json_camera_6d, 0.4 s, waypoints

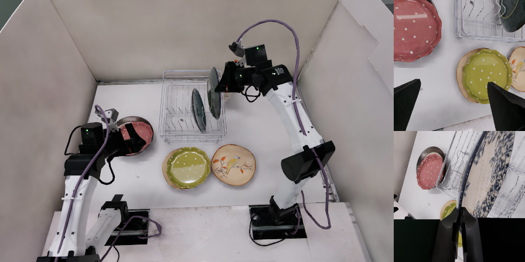R 79 -156 822, -63 -13 76, 77 -9 63, 4. L -240 46 832, 29 -32 90, 92 -17 -36, 90. Camera 968, -1 -52 -86
{"right": {"position": [0.079, -0.156, 0.822], "rotation": [0.013, -0.987, -0.163, 0.773, -0.094, 0.627], "gripper": 0.004}, "left": {"position": [-0.240, 0.046, 0.832], "rotation": [-0.267, -0.933, -0.242, 0.918, -0.170, -0.357], "gripper": 0.090}}

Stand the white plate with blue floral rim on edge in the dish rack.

{"right": {"position": [0.081, -0.157, 0.866], "rotation": [0.081, -0.992, -0.099, 0.807, 0.007, 0.591], "gripper": 0.000}, "left": {"position": [-0.239, 0.046, 0.831], "rotation": [-0.267, -0.933, -0.242, 0.918, -0.170, -0.358], "gripper": 0.090}}
